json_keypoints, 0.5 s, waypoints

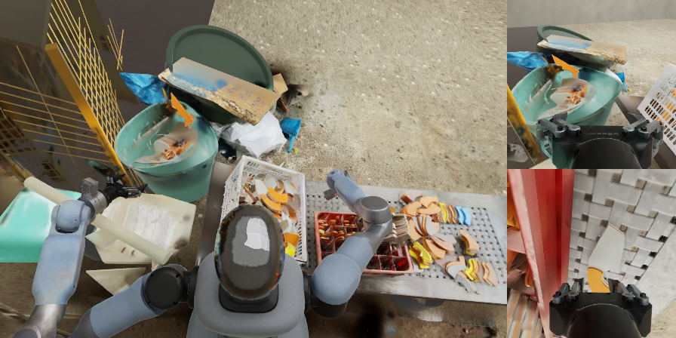R 505 -542 42, -8 -56 -83, 97 13 -18, 43. L 422 453 431, 77 -31 -56, -37 -93 0, 103. Camera -152 0 1447, 53 0 -85, 3 -100 2
{"right": {"points": [515.2, -475.5, 141.1, 474.7, -546.2, 47.6, 535.8, -538.3, 36.1]}, "left": {"points": [329.7, 490.1, 498.4, 398.8, 395.3, 431.7, 445.0, 509.7, 431.2]}}

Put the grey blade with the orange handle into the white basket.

{"right": {"points": [512.9, -492.9, 114.9, 472.1, -562.9, 20.9, 533.8, -555.0, 9.6]}}
